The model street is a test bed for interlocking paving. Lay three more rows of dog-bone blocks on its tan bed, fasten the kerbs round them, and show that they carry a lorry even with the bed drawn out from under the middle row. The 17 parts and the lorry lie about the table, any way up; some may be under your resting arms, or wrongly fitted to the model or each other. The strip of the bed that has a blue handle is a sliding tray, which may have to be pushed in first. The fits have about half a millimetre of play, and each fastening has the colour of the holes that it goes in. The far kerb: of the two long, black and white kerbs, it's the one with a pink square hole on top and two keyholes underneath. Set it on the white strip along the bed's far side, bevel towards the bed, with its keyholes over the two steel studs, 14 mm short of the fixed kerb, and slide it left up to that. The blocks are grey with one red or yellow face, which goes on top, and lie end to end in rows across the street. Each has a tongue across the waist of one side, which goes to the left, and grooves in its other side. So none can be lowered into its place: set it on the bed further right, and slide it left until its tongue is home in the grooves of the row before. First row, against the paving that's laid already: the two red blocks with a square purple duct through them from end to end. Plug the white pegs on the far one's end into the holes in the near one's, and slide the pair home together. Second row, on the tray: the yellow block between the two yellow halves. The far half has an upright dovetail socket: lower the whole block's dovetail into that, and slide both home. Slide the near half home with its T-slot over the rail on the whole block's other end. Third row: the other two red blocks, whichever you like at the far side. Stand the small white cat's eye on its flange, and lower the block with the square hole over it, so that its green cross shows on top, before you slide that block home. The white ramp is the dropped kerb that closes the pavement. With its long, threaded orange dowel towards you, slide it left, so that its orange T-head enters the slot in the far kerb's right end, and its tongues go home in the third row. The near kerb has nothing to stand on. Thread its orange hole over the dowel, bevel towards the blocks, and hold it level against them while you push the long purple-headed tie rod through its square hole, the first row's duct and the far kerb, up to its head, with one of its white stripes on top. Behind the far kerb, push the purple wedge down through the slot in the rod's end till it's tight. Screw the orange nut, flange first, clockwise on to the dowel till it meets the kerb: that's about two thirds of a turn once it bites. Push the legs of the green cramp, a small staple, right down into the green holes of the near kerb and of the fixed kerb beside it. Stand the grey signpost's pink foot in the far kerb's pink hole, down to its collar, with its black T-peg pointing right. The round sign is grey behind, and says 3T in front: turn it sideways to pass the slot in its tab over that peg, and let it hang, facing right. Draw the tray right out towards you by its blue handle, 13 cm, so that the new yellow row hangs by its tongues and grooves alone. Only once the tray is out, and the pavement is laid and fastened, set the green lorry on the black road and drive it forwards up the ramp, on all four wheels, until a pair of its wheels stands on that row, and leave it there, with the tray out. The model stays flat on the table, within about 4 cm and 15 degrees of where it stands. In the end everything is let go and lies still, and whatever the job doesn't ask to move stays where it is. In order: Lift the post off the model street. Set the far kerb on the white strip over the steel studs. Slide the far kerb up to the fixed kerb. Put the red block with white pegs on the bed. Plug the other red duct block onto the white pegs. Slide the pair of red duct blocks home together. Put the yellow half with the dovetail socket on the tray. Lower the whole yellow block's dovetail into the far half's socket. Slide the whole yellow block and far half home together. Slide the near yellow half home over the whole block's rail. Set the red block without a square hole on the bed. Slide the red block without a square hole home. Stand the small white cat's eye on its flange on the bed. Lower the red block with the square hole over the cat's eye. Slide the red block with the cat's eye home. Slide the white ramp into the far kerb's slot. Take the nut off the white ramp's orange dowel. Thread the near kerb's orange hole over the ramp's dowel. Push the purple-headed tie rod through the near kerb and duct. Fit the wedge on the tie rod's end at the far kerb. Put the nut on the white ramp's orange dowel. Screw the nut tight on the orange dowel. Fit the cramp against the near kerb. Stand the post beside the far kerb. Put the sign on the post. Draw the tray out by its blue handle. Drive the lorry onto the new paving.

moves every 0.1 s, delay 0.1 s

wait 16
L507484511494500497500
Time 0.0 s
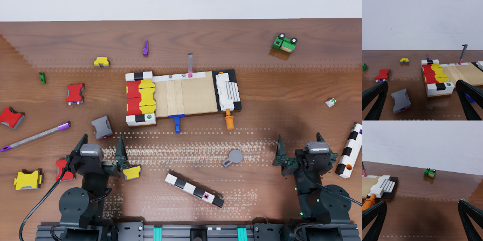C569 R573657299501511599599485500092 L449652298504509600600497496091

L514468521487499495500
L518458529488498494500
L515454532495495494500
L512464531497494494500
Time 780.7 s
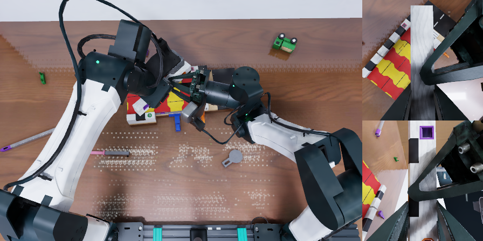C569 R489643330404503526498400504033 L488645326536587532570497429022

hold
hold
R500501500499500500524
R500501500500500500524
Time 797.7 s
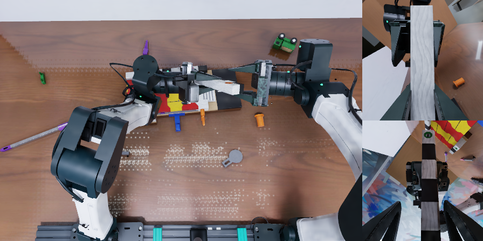C569 R525639328404519519498566425055 L523644329600498496498563423022

R496507494498502498500
R498507493497503498500
R498506493498502497500
R498506493498502497500
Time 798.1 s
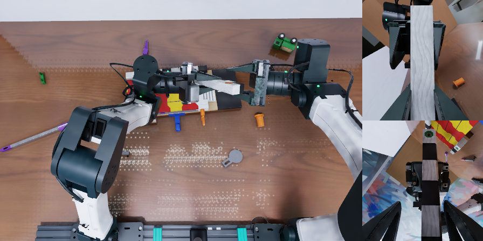C569 R525639328404519520498565424055 L524645329600498496498563423022

R498504493499502497500
R498503494
R498503494
R498503493
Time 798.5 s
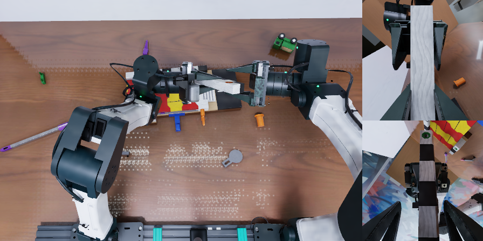C569 R525640328404520520497564424055 L524645329600498497499563422022

R498503493
R498503493
R498503493
R498503493
R499502495
R500502497
R500503498
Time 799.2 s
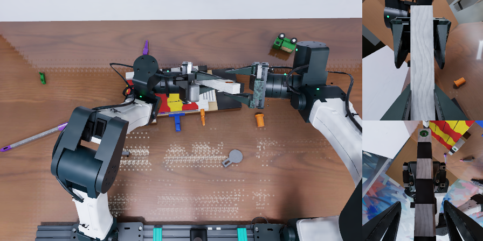C569 R524640327405521521498565424055 L524645329600498497499563422022

R500503498
R500502498
R500502498
R500502498
R500502498
R500502498
R500501498
hold
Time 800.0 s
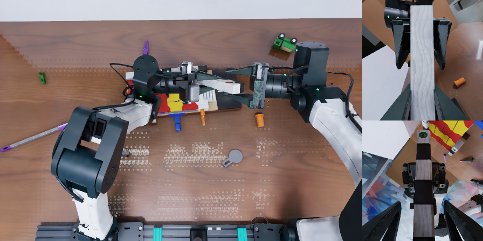C569 R524640327405522521498565424055 L524645329600498497499563422022

hold
hold
R502502500499499501500
R505502501
R506502502
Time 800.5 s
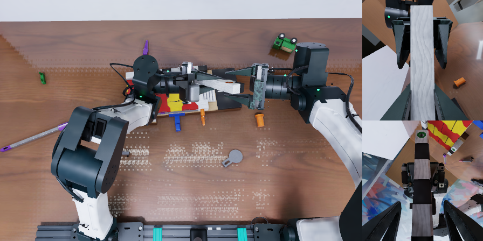C569 R524641326405522521498563423055 L524645329600498497499563422022

R505500503
R504499504502499502500
R504498504
R504499504
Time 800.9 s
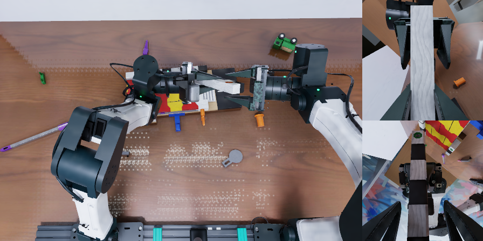C569 R524641326405523520499563422055 L524645329600498497499563422022

R504499504
R504499504
R504499503
R504499504
R504499504
R504499504
R504499504
R504499504
R503500503
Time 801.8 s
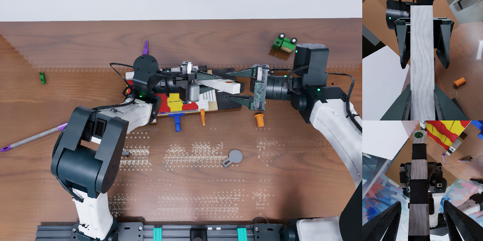C569 R525641326405522521498564423055 L524644329600498497499563423022

R502501503
R501502503
R501502503
R501502503
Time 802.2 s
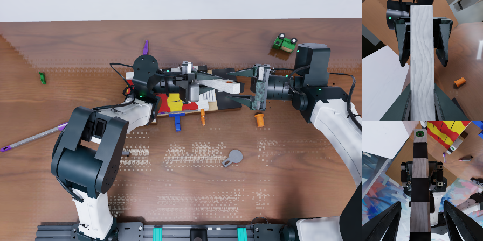C569 R525640326404521520498564423055 L524644329600498497499563423022

R501502503
R501502503
R501502503
R501502503
R501502503
R501501502
hold
R500498501
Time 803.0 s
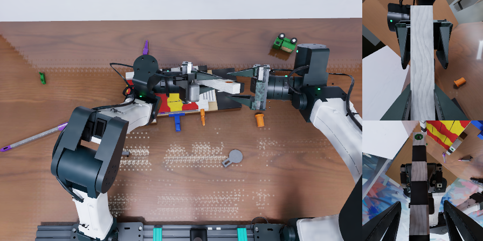C569 R525641326404521520498563423055 L524644329600498497499563423022

R500498501
R500498501
R500498501
R500498501
R500498501
R500498501
R500498501
R500498501501500500460
R500498501501500500460
R500498501501500500465
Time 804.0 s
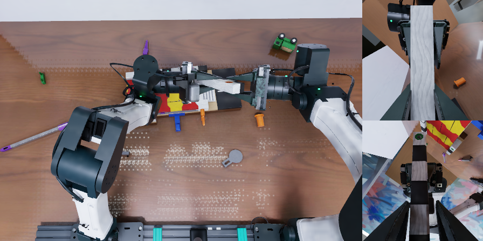C569 R525641326404521520498564423029 L524645329600498497499563423022

R499499500500500500479
R499499500500500500479
R499500500500500500479
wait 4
L500499501500499499524
L500499501500499499524
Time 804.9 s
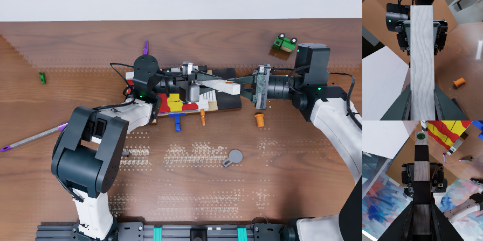C569 R525641326404521520498564423022 L524645329600498496499564423024

L500500500499500500518
L500503499
L500502498
L500502498
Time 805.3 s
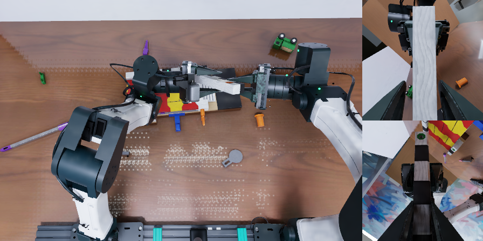C569 R525641327404521520498565424022 L524644330600497498500565424044

L490503499
L483503500
L479503499
L480505498
L482506496497502501500
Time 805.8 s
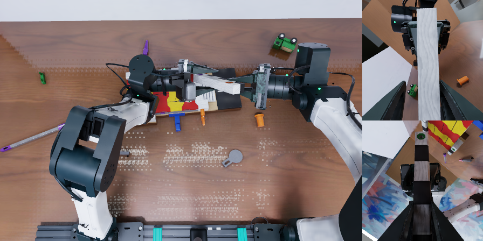C569 R525641327404521520498564424022 L521643331600496498501566425044

L484507493496502501500
L484509493495502502500
L484509494495502502500
L485508493496502502500
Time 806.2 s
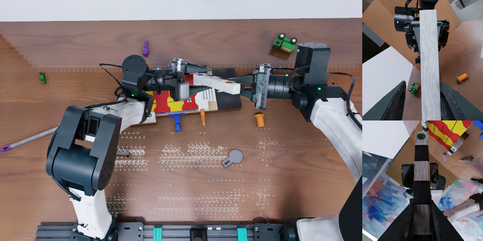C569 R525641327404521520498564423022 L517643331600496499502566425044

L485507492496502501500
L485506492497502501500
L488506493496502501500
L491507493495502502500
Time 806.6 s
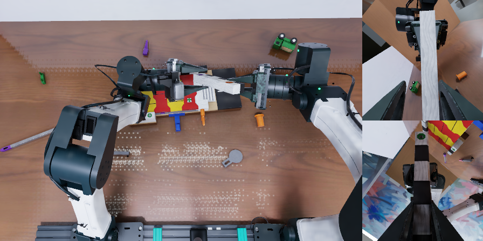C569 R525641327404521520498564423022 L514643332600496499502567425044

L493507492496503502500
L493506492496502501500
L494505492497502501500
L494506493497502501500
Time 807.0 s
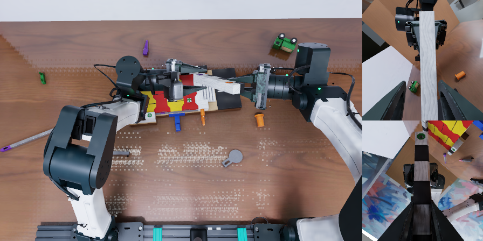C569 R525641327404521520498564423022 L514643331600496498501566425044

L494507494496502501500
L494507494496502502500
L494507494496502502500
L494506494497502501500
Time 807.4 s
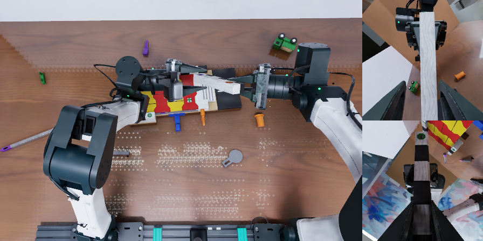C569 R525641327404521521498564423022 L514643331600496498501565424044

L493504493
L494505494
L494508494496501502500
L494508495496501502500
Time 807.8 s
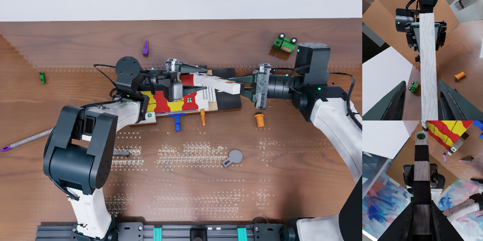C569 R525641327404521521498564423022 L514643331600496498501566424044

L494506494
L493504494
L493504494
R498503499505498498490 L492489497496499501507
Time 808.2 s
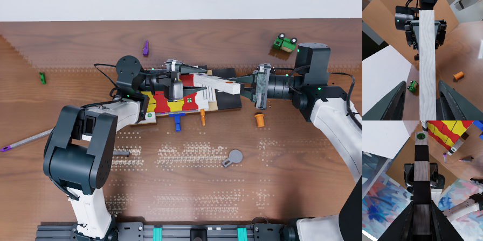C569 R525641327404521521498564423022 L514644331600497498501564423044

R495507497511496496490 L490475499492498501507
R494508498515495496490 L489463501494496500500
R491511497521493494490 L486458506492493499500
R490514495523492493490 L483462511487490498500
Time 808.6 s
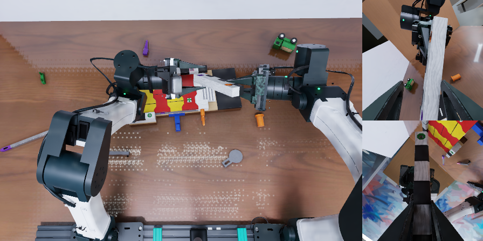C569 R525642326405522520501570428022 L513640332600499501501556417050

R489517495526491493490 L481472514482488498500
R490518494527490492490 L480478515480487498500
R490518494528490492490 L480481515480486498500
R490517494529489492490 L480482515481486497500
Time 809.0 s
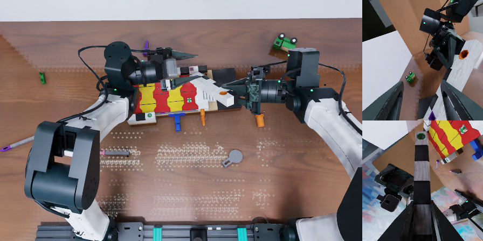C569 R523647325405525517512583445022 L509635337599500513512537408050

R490516494530489493490 L479483515481485497500
R490517494529489493490 L478486514480485497500
R490517493529489493490 L476487513481485496500
R490516493529488493490 L476486512482485496500
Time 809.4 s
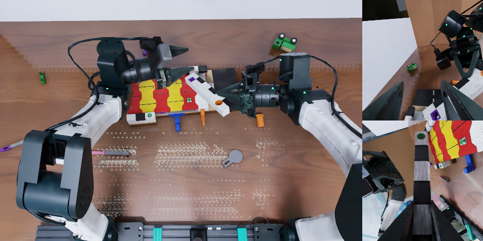C569 R520652323405528515522593469022 L503635342596504528527515405050

R490516493530488493490 L475489510480485495500
R491516493530487493490 L475491509481485495500
R491517492529487493490 L474492508481485495500
R491517492529487494490 L474494507480485495500
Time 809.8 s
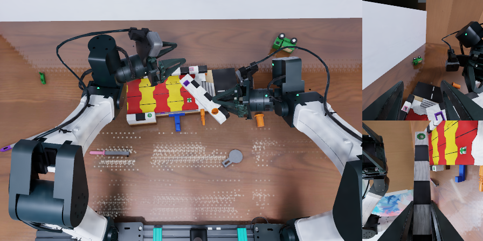C569 R518656321406531512531595497022 L497635347591510541542493409050

R491517491528486494490 L473495505481485495500
R491517491528486494490 L473494504482484494500
R491516491528486494490 L473494503483484494500
R492516490528486495490 L472496501482483494500
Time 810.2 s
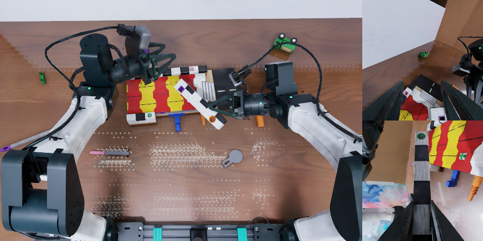C569 R516661318407535509536590525022 L490637350583518553555471422050

R492516490528485495490 L471499500481483494500
R492516490528485495490 L471500499482483493500
R492516490528484495490 L471501498483483493500
R492516488527484495490 L471502496482482493500
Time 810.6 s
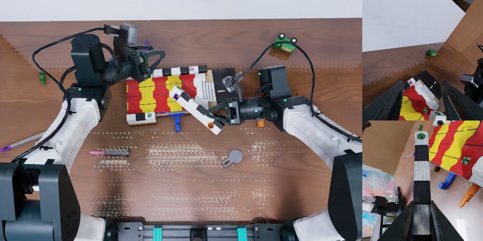C569 R514665316408538506536578551022 L482639351574527562566454441050

R493516488527484496490 L470504493482482493500
R493516488526484496490 L470505492483481493500
R493516488526483496490 L469506492483481493500
R493516488526483497490 L470510491482481493500
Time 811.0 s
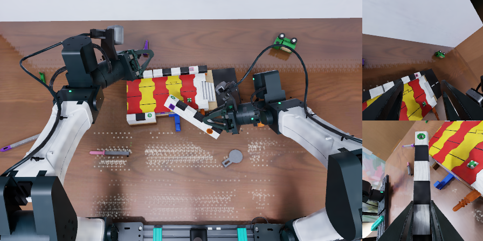C569 R513670313409542503531561573022 L474641351563536569573441465050

R493516487526483497490 L469512492483481493500
R493516487526483497490 L469510493484480493500
R493515488526482497490 L469509494484480493500
R494514488526482498490 L470509495484480493500
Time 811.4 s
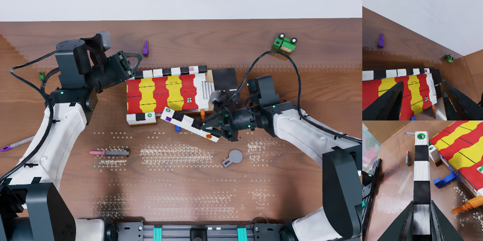C569 R512674310411546499520541589022 L465647350551549571574433493050

R494514487525481498490 L469506497485480494500
R494515486525481498490 L469503501486480494500
R494515486525481499490 L468503503487479494500
R495515486524481499490 L468508504486479494500
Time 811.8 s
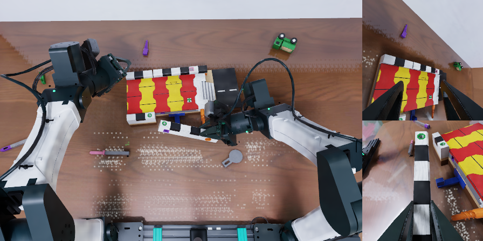C569 R510678307413549495505519598022 L456651348539560570570431521050

R496510490518486500490 L470514502485480494500
R497506494512491500490 L473513501487482495500
R497503495506494501490 L477509501490484496500
R497502496503496501490 L483504502494489497500
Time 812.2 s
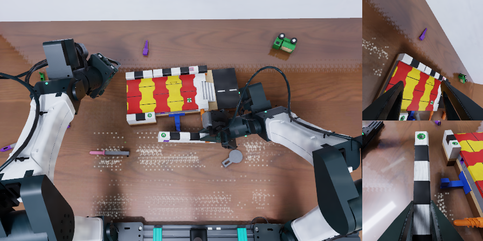C569 R510681305415552494494503600022 L449655348529570566561434544050

R496501496502497501490 L485504501495491497500
R496501496 L486504499495492497500
R497501496 L487505499495492498500
R497501496 L487505499495492498500
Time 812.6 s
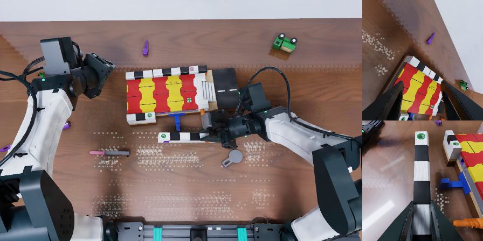C569 R510681305415552494493501600022 L445657348523574563556436553050

R497501496 L487505499495492498500
R497501496 L487505499495492497500
R497501496 L489503499496493497500
R497501496 L492502500498495498500
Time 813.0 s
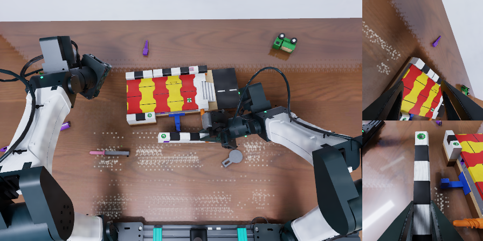C569 R510681305415552493493501600022 L442659348520577561552439560050

R497501497 L494501500499497498500
R498500498 L495500500
R498500499 L496500500
R499500499 L496500500
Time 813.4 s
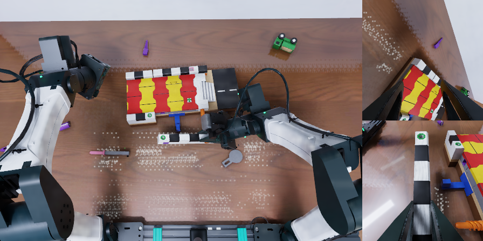C569 R510682304415552493492500600022 L442659348519577561551440561050

R499500499 L496500500
R499499499 L496501500
L496501500
R499499499 L496501500
R499499499 L496501499
R499499499 L496500499
R499499499 L497500500
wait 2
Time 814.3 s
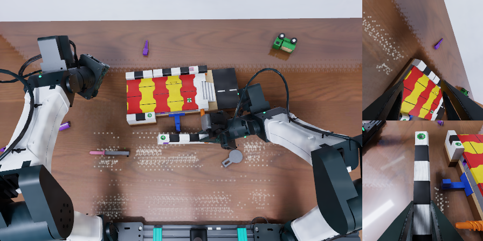C569 R510682304415552493492500600022 L441659348518577561550440562050

R499499499
L490505496495493498500
L481510494490487497500
L475513492487482498500
L471513492486479499500
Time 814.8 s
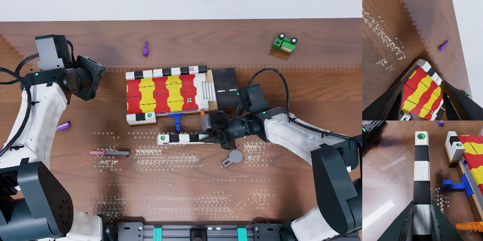C569 R509681304414551492491500600022 L438661346516582556544444570050

L470512490487478500500
L469511489487477501500
L469511487487477502500
L469511486487476502500
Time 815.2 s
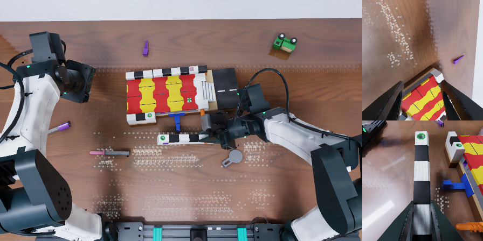C569 R509681304414551492491500600022 L429665342506590543527457586050

L470510484487476503500
L469509483486476503500
L470507481487476504500
L469506481487477505500
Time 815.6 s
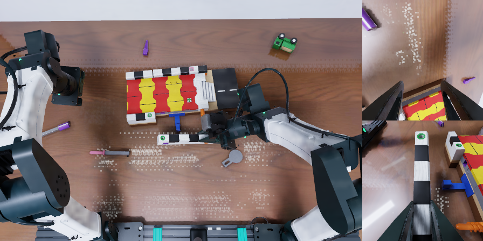C569 R509681304414551492491500600022 L421668336496596527506473596051

L470506478487477506500
L470506478487477507500
L471511476486477508500
L473513477487478508500
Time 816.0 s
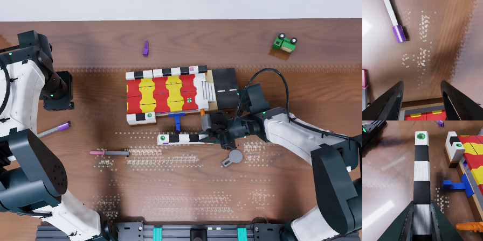C569 R509681304414551492491500600022 L412670329487599510485488598051

L479512482491483507500
L484513488494488506500
L489514491496492505500
L493518491495494503500
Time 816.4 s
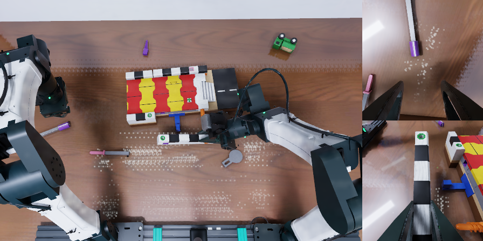C569 R509681304414551492491500600022 L406673325481598499470495595051

L494519490495495502500
L496520488495496502500
L497519488495497502500
L497518488495497501500
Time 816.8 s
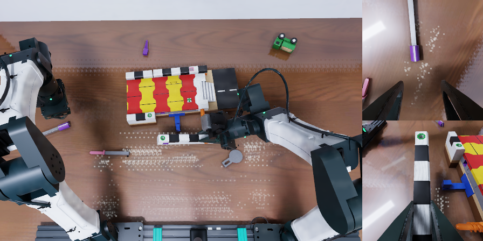C569 R509681304414551492491500600022 L405676325480598497466496594051

L497518489495497501500
L497518488495497501500
L498516489495498501500
L499513489496499501500
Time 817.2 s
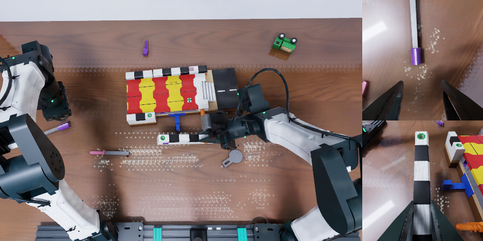C569 R509681304414551492491500600022 L404679324479598495464497593051

L499510490496499501500
L500509490496499501500
L500508490496499501500
L500508491496499500500
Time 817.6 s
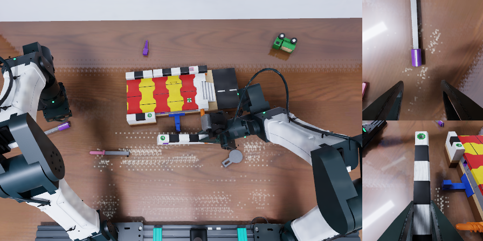C569 R509681304414551492491500600022 L404680324479598495464497593051

L500508491497499500500
L500508491497499500500
L500508491497499500500
L500508491497499500500
L501508491497499500500
L501508491497499500500
L501508491496499500500
L501508491496500500500
L501511487495500500500
L501514484494500500500
L502516482493500500500
L501513484494500500500
L500510488496500501500
L500509490496500501500
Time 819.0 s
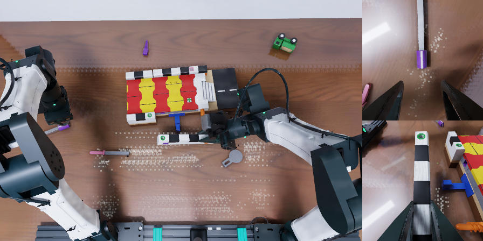C569 R509681304414551492491500600022 L404682321479597492464500593051

L500508490497500501500
L500508490497500501500
L500503495498500501500
L501498501500500501500
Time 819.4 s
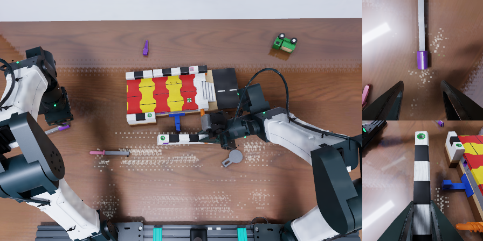C569 R509681304414551492491500600022 L404683321479597491464500593051

L500498501
L500498502
hold
hold
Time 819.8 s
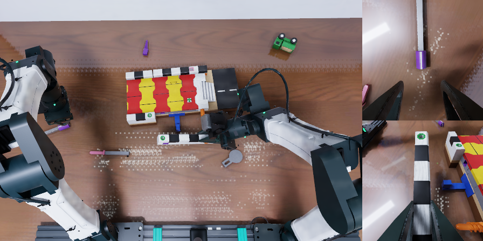C569 R509681304414551492491500600022 L404682322479597492463500593051

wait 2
L497510498
L493519497
L495520494498500500500
L496525487495499499500
L496525487495499499500
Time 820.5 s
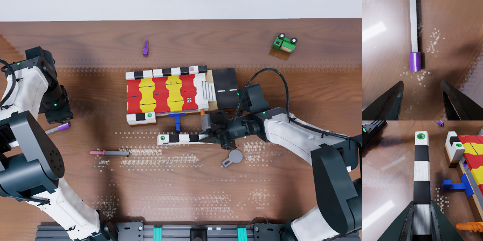C569 R509681304414551492491500600022 L403684324478597495463496593051

L496523487495500499500
L497522487495500499500
L497520488496500499500
L498519488496501499500
